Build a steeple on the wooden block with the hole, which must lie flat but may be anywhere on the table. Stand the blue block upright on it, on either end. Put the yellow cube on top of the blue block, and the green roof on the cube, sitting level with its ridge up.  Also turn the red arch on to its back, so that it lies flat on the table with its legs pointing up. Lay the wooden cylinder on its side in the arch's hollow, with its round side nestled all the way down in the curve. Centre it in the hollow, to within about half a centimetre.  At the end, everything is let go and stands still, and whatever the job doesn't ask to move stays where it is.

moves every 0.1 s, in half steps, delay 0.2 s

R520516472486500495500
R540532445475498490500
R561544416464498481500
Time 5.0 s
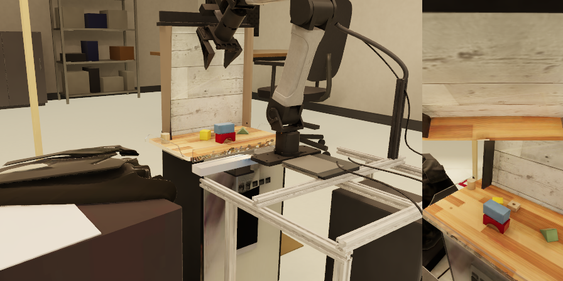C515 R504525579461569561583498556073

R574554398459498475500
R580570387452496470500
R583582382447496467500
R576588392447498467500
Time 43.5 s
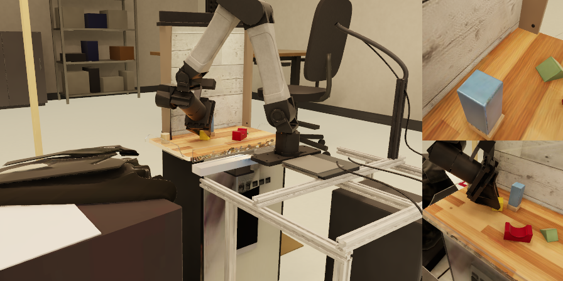C515 R496579569531549581593500464025

R490458500496490502476
R484440501496478505490
R484426501497466508490
R494428495496454505490
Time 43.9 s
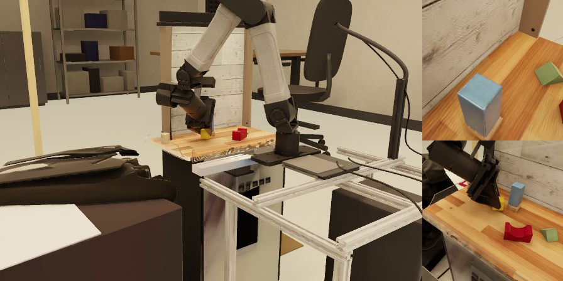C515 R497575570529549582595497468025

R499434494496444502490
R501444488496434499490
R502446487496428499490
R506450482497424498490
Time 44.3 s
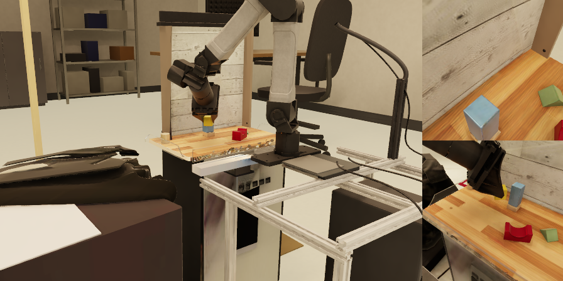C515 R500565568511551585599498489025

R510450480497420498490
R509454481498428499490
R509458481500434500490
R504466491502454501490
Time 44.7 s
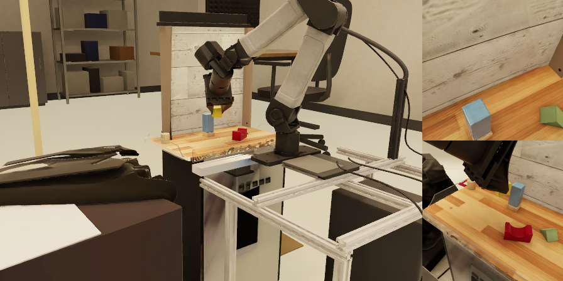C515 R506557567484552584598499519025

R508476499502470501490
R502492497498480499490
R496502492498484499490
R492502487498488499490
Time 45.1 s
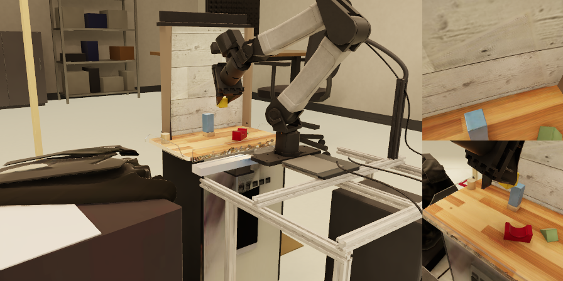C515 R509552568472549582595500532025

R492502487497490500490
R493498490499492502490
R494498491499494502490
R496500492
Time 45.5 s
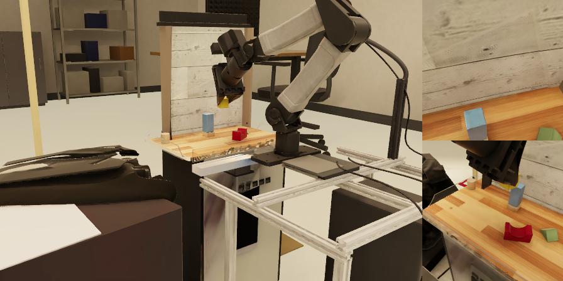C515 R509552568470550581593499536025

R499502494
R501504496
R501504496
hold
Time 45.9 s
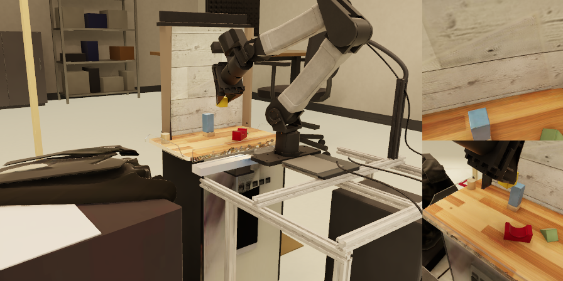C515 R508552567468550580593500537025

hold
hold
hold
hold
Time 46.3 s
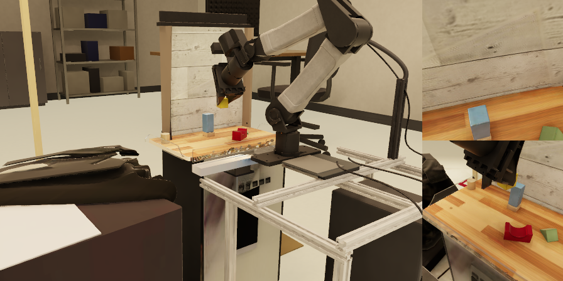C515 R508552567468551580593500537025

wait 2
R473482520505488506490
R446466540512474511490
R431466561513464509490
R426462578514462508490
R432468579514464508490
R440478575514468508490
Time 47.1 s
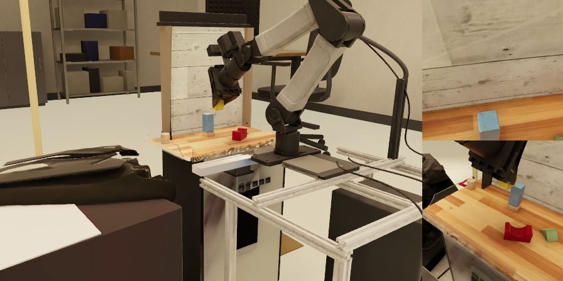C515 R504555571460553575588500548025

R455490559511476508490
R468498548510484507490
R476494537510490507490
R480492530511496508490
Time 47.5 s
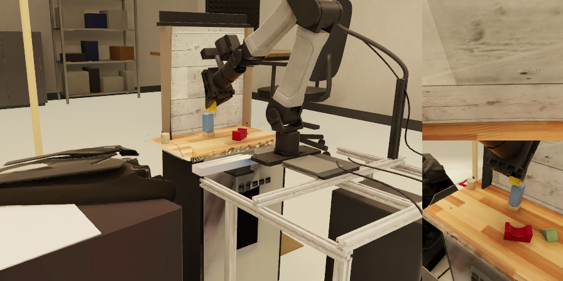C515 R499558579452553570582500557025

R487492525510498507490
R491498519508500506490
R497506510503500502490
R501512506500500500490
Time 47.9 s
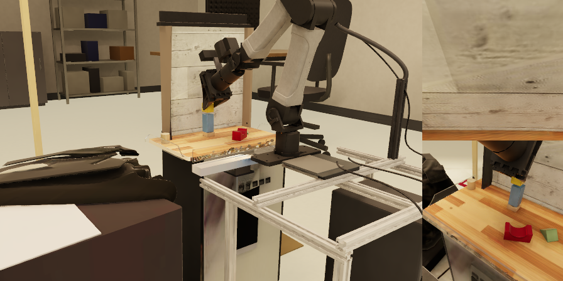C515 R497558581450550570581500558025

R501508506
R500506507
R500504507
R499502509
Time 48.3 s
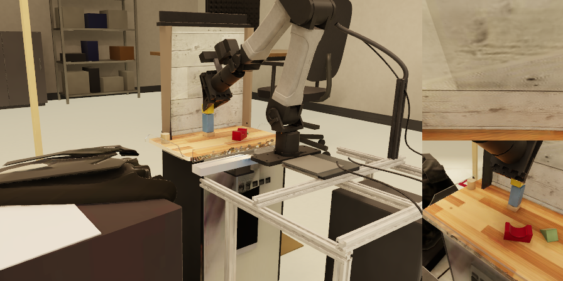C515 R497559580450551570581500558025

R499502509
R499502509
R499500509
R500498507
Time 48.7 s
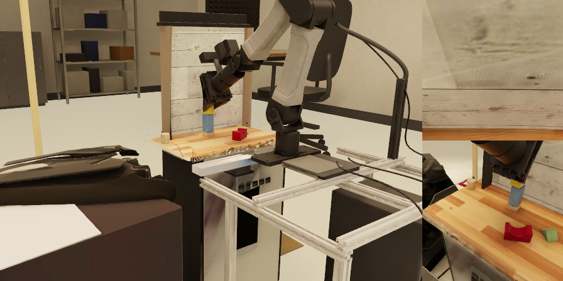C515 R497560581450551570581500558025

R501498506
hold
hold
hold
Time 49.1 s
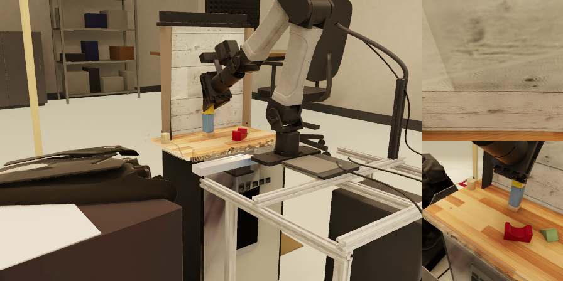C515 R497560581450550570581500558025

hold
R500494497498498499530
R499490494498498499530
R508480479495496496528
R517472463492494494508
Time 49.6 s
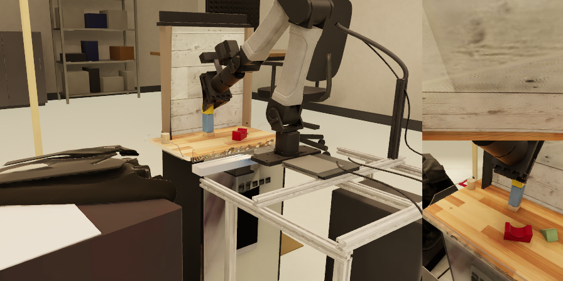C515 R497560581449550570581500559046

R521456441490484493500
R520448425489476492500
R516458417483464485500
R514474413480456480500
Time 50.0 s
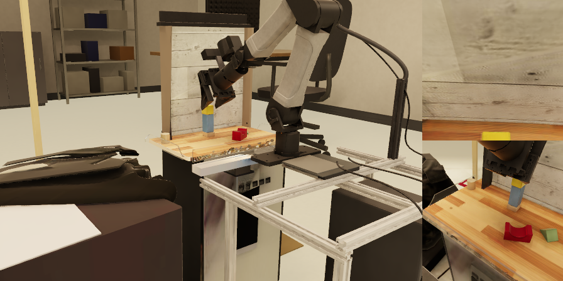C515 R499555575446552566578500563055

R506490410478448476500
R501498407477442474500
R499498413480440473500
R497494419482440474500
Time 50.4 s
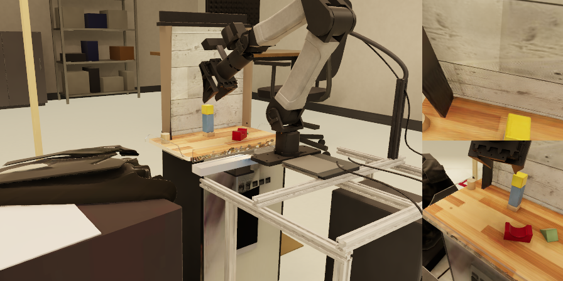C515 R500550565438561549562500578055

R494500426486440472500
R493506428485440469500
R494510434487442466500
R496510440489446465500
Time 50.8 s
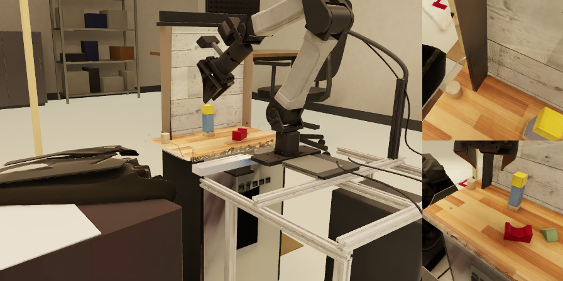C515 R498549557435571527538499593055

R494508446494446464500
R492510450495446462500
R490508456498446462500
R490510463501448461500
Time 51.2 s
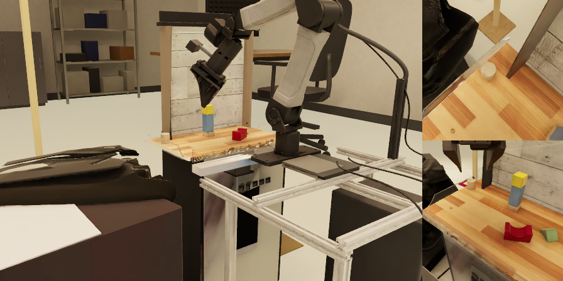C515 R494551550443582507510499599055

R490510470507450460500
R487510473509450460500
R484510481513452458500
R481510489515454456500
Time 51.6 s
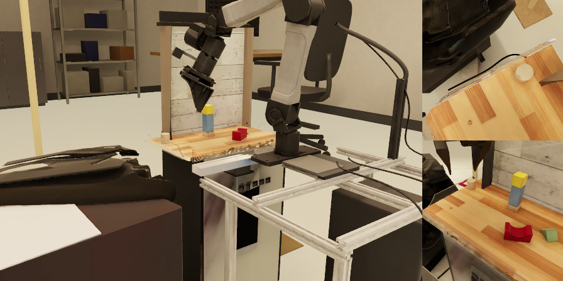C515 R489554545458590493482500598055

R477510498517456456500
R473510503520456455500
R469508512526460454500
R464508519527464453500
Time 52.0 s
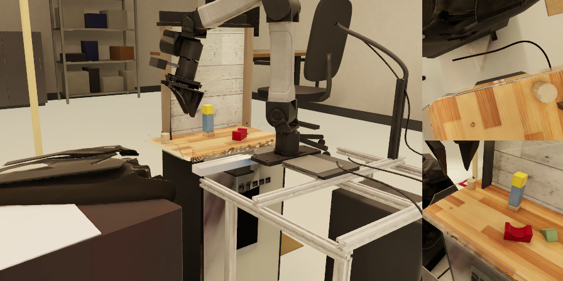C515 R482558543478597490459500591055

R463506535527474456500
R465506549527484456500
R470502558527492460500
R472500559526496464500
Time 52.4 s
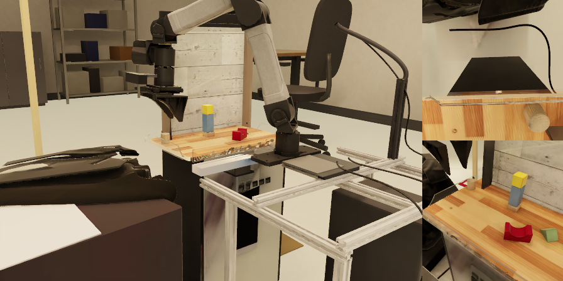C515 R472562547499600498445501583055

R478504548517498473500
R480510538512500479500
R495504521506500485500
R506498509504498488500
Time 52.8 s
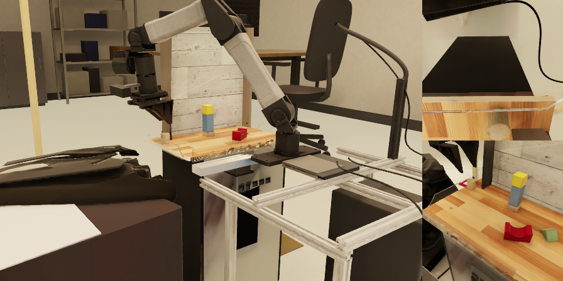C515 R464566555509599507444499583055

R512488501504498491500
R510486500505498494500
R507486500504498495500
R506486502
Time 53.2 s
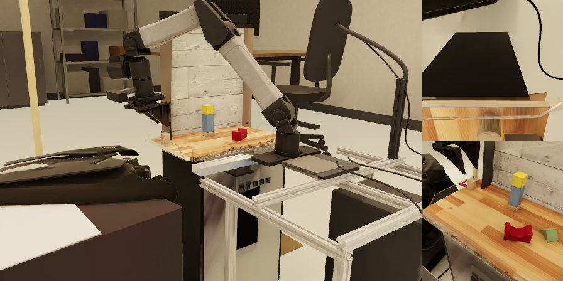C515 R464567556512599508444500583055

R504488501
R502490501
R502494501
hold
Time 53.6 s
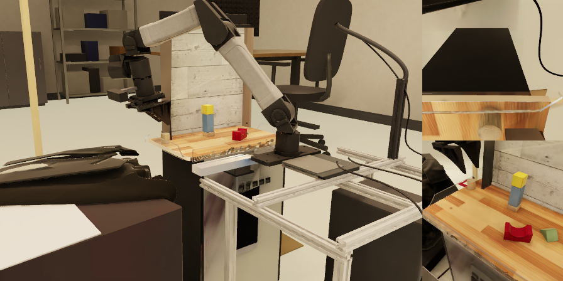C515 R465566557514599509444501583055

hold
hold
hold
R493520500502500504500
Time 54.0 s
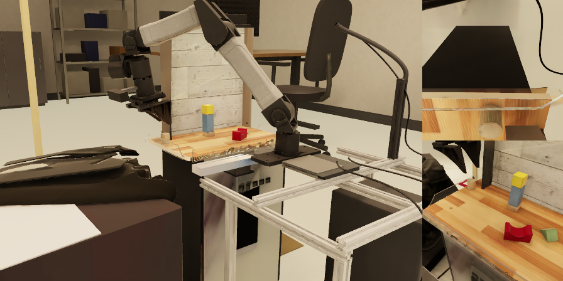C515 R465565557515598509443501582055

R488540499501500506500
R492554497
R496560495
R496556495
R499552494500500500500
R498540496
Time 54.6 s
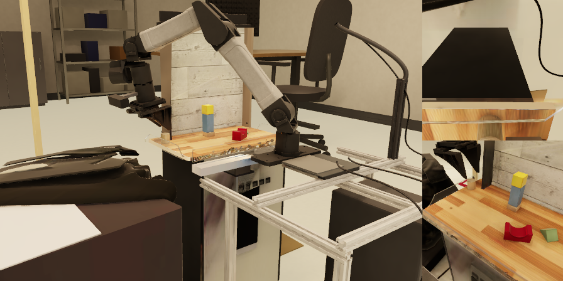C515 R465571557514599510443500582055

R499532494498500496500
R502526494
R503524492
R502518494
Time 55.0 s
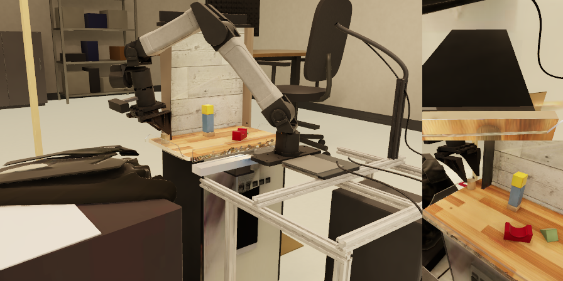C515 R465574557513599510443500582055

R502516494
R502516494
R501512496
R501508496
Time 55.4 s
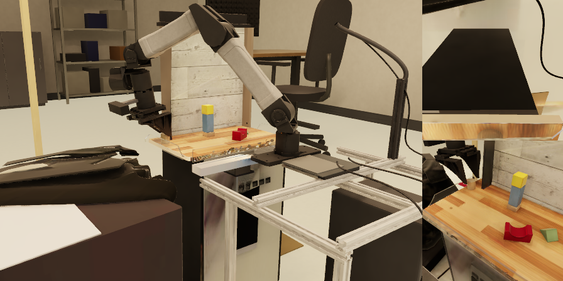C515 R465575556515598509443501582055

R501504498
R501504498
R502502497
R502502497
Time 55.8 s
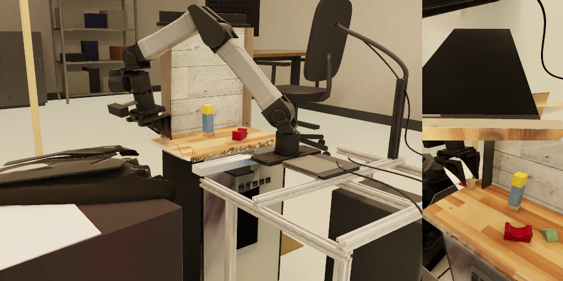C515 R465576556515598509443501582055

hold
hold
hold
R500500500500502500460
R500498500500502500460
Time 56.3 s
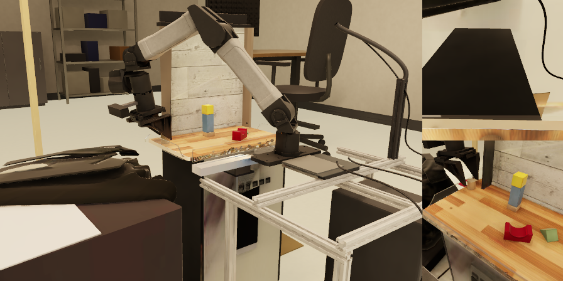C515 R465576556515598509443501582055

R499490502500498503460
R496484502502492504476
R500480497503484500477
R503474492505478496477
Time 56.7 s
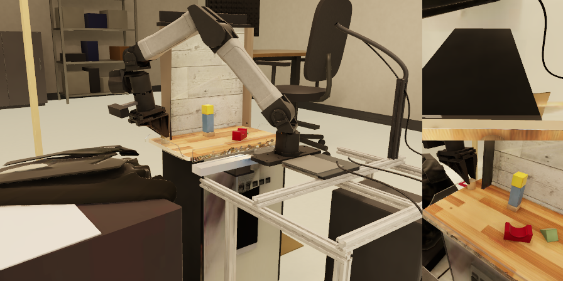C515 R465576556515598509443501582024

R521460481503484500490
R538448471499494504490
R561440467496512512490
R571434470493528520490
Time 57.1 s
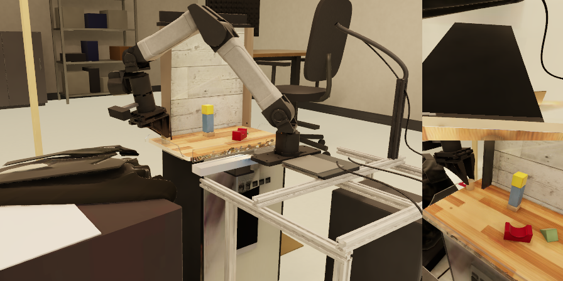C515 R468576553518598511438502578024

R578438475493538527490
R579446480492544529490
R580456489490546530490
R576464491491546533490
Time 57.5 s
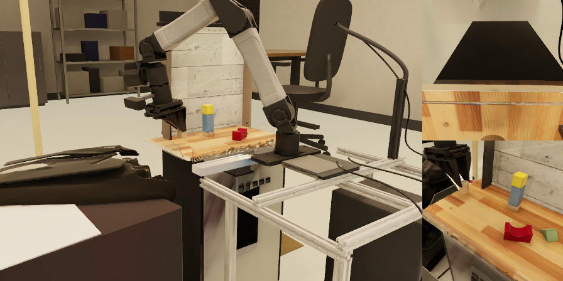C515 R483568547515599505449503586024

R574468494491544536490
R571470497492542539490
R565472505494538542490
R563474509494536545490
